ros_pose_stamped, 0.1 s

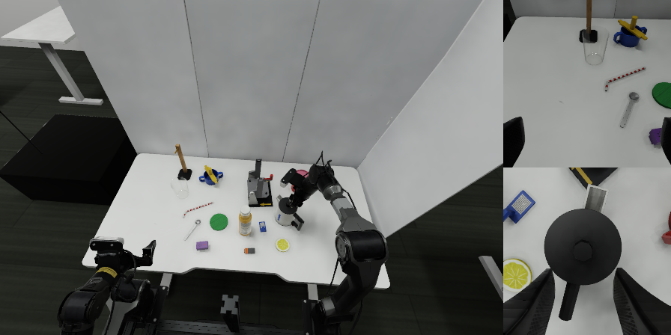R 368 -200 169, 14 22 -97, 85 -53 1, 43. L 113 309 243, 83 2 -56, 4 -100 2, 101. Camera -116 -43 938, 63 3 -77, 8 -100 3
right_pose: {position: {x: 0.3683, y: -0.2001, z: 0.1689}, orientation: {x: -0.867, y: -0.481, z: -0.116, w: 0.060}}
right_gripper: {position: 0.0426}
left_pose: {position: {x: 0.1131, y: 0.3090, z: 0.2434}, orientation: {x: 0.882, y: 0.023, z: 0.472, w: 0.002}}
left_gripper: {position: 0.1012}

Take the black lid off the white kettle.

right_pose: {position: {x: 0.3727, y: -0.1946, z: 0.1488}, orientation: {x: -0.864, y: -0.482, z: -0.119, w: 0.081}}
right_gripper: {position: 0.0417}
